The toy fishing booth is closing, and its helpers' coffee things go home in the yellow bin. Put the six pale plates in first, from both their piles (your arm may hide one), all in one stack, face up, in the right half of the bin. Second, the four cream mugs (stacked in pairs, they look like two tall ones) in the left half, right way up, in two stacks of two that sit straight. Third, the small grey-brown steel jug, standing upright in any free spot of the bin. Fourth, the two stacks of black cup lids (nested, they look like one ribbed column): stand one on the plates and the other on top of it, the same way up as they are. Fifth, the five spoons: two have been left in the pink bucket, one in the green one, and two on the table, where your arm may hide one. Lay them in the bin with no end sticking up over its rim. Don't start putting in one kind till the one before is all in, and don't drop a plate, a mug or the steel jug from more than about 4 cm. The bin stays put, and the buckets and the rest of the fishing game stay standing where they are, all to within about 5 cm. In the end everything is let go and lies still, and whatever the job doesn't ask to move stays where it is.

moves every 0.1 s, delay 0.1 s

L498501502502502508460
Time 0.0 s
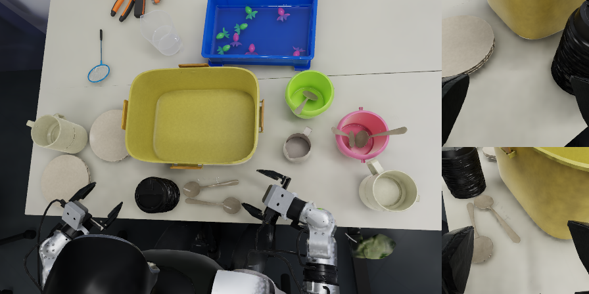C576 R482691257414533540543502590083e515663194 L390693253545547576583509445083e390657180

L495503504504504516460
L494503506505506521468
L494503506506507522487
L494503506506507523500
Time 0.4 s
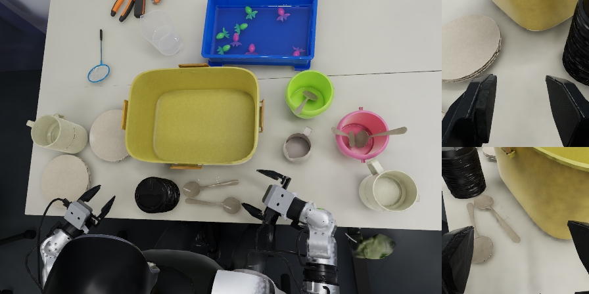C576 R482691257414533540543502590083e515663194 L388695255540551576578525442039e390657180

L494504506506507523500
L493505507506507523500
L494504508506508523500
L493506509506508523500
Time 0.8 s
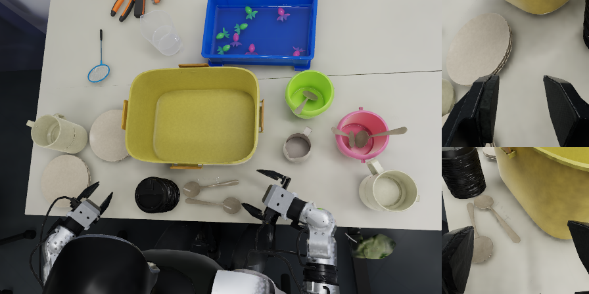C576 R482691257414533540543502590083e515663194 L385696257531555577563549440037e389658181

L493507510505507523500
L493508512506507522500
L492508513506508522500
L492510514506508522500
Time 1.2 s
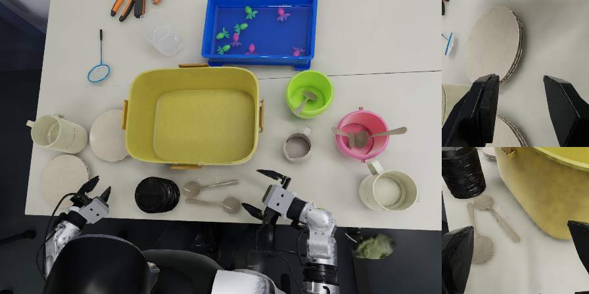C576 R482691257414533540543502590083e515663194 L383698261522557579542568440037e389660184

L492511516506508522500
L492512518506508521500
L493512517505508519500
L494511513504507514500
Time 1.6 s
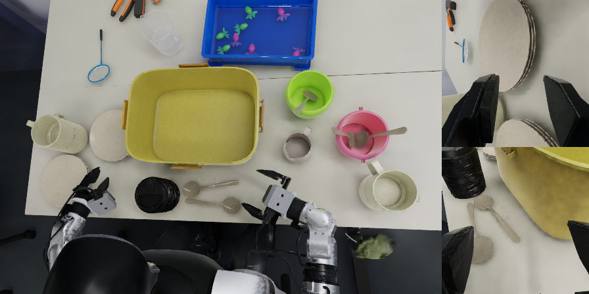C576 R482691257414533540543502590083e515663194 L380701268515555582518580443037e387662188

L496509510503505511500
L496508509502504509500
L497505509502504507500
L497505508502503506500
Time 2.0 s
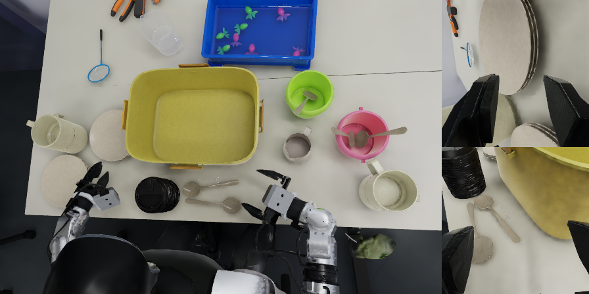C576 R482691257414533540543502590083e515663194 L378704271513554583504584445037e386664192

L498504507502503506500
L498504507502503506500
L498503508502503506500
L498502506501502504500
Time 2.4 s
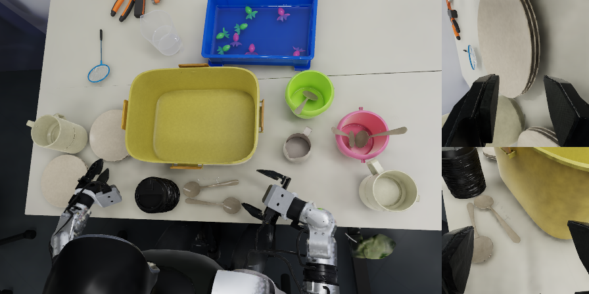C576 R482691257414533540543502590083e515663194 L377706274512553584496585447037e385665195

L499501503
L499499502
L499498502
L499498502
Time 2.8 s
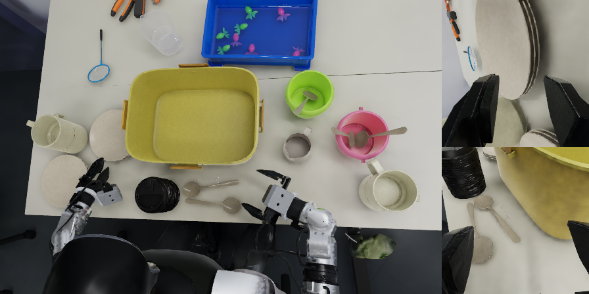C576 R482691257414533540543502590083e515663194 L377707275512553584494585447037e385665196

L500499502
hold
hold
hold
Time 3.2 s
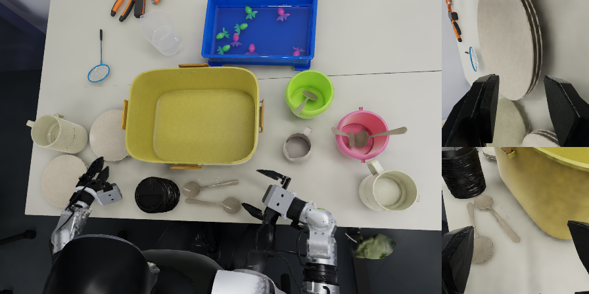C576 R482691257414533540543502590083e515663194 L377707275512553584493585448037e385665197

hold
L499507505501501500500
L499515510
L499520508
L500521503
L502514505
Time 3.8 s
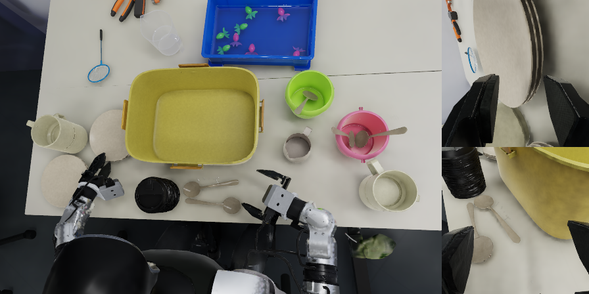C576 R482691257414533540543502590083e515663194 L376711279513551585493586449037e385666201

L503508509
L504504511
L503504510
L502503505
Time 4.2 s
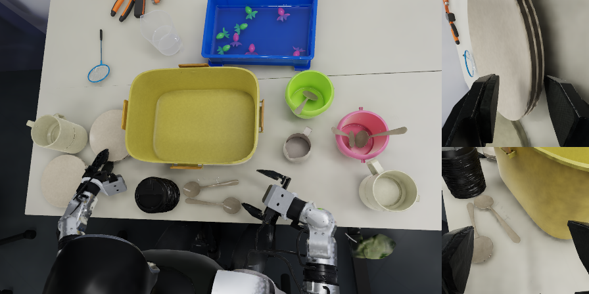C576 R482691257414533540543502590083e515663194 L377713282513551585492586450036e385667205

L502504501
L502503499499500500464
L502503499499500500464
L502500501501500500480
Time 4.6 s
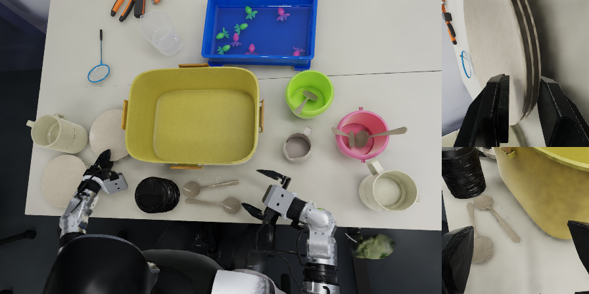C576 R482691257414533540543502590083e515663194 L377713283513551585492586449016e385668206

L501503499498500500490
L501503499498500500490
L501503498499500500490
L501503498
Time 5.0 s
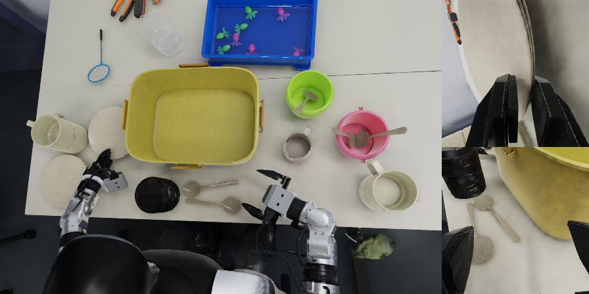C576 R482691257414533540543502590083e515663194 L377712284513550586493587450012e385668206

L500503498
L500502498
L500502498
L500502498
hold
L501496499
L501491500
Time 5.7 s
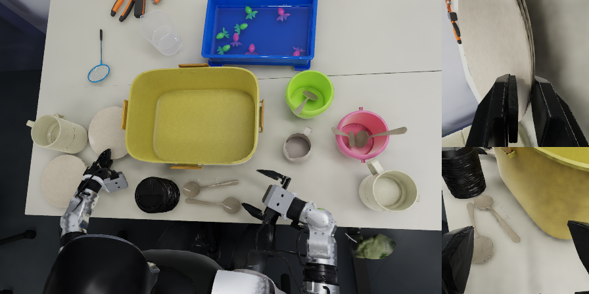C576 R482691257414533540543502590083e515663194 L378712284513550586493587451012e385668206

L502483501
L501478503
L501473505
L500471506
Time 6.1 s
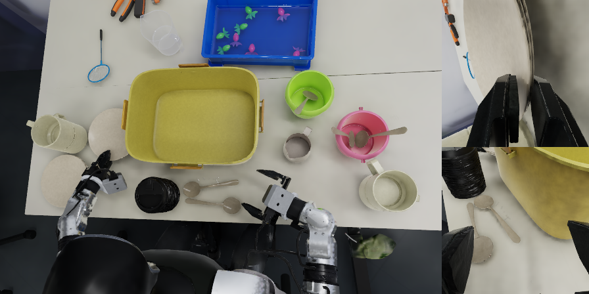C576 R482691257414533540543502590083e515663194 L379710283513553584492585447010e385667204

L499478506503500500492
L498483507504500499492
L498485509506500499492
L498485509506500499492
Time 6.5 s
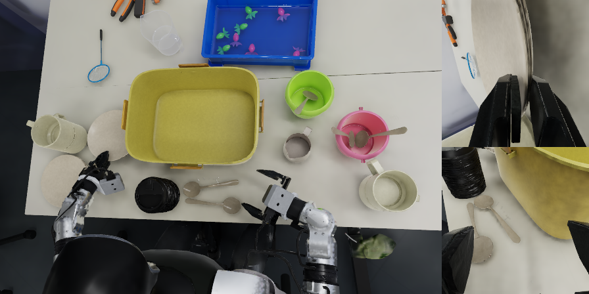C576 R482691257414533540543502590083e515663194 L379707281513557581492582444009e384666202

L498485509507500500492
L498485509507499500492
L498486509506499500492
L499489507505500500492
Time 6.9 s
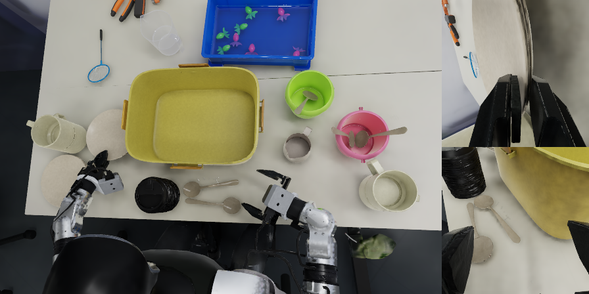C576 R482691257414533540543502590083e515663194 L378706282513555583492584446009e384666202

L500494504
L500497502
hold
hold
